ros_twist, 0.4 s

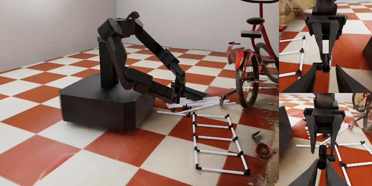R 531 -77 247, 1 95 -30, 100 0 4, 14. L 530 -38 248, 1 -94 -33, -100 0 -4, 37. Base. Camera 855 -1695 878, -32 88 -34, 94 34 0

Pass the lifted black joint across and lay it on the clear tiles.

right_twist: {linear: {x: -0.003, y: -0.014, z: 0.013}, angular: {x: 0.03, y: 0.01, z: 0.00}}
right_gripper: {position: 0.000}
left_twist: {linear: {x: 0.001, y: 0.111, z: 0.016}, angular: {x: 0.09, y: 0.10, z: 0.15}}
left_gripper: {position: 0.038}
cmd_vel: {linear: {x: 0.000, y: 0.000}, angular: {z: 0.000}}
